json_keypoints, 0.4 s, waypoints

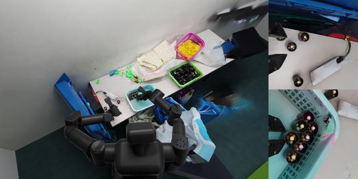R 612 -5 28, 27 55 -79, 90 -44 0, 17. L 433 254 115, 41 31 -86, 62 -79 1, 37. Camera -103 25 1388, 51 0 -86, 1 -100 0
{"right": {"points": [579.7, -71.4, 122.8, 595.4, 3.2, 28.3, 628.3, -12.8, 28.2]}, "left": {"points": [384.4, 217.8, 218.6, 451.0, 232.0, 115.7, 415.9, 276.8, 115.0]}}

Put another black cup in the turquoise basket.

{"right": {"points": [579.8, -71.6, 122.8, 595.6, 2.8, 28.2, 628.4, -13.1, 28.1]}, "left": {"points": [375.0, 234.5, 200.9, 440.4, 250.3, 97.5, 403.4, 295.1, 97.2]}}
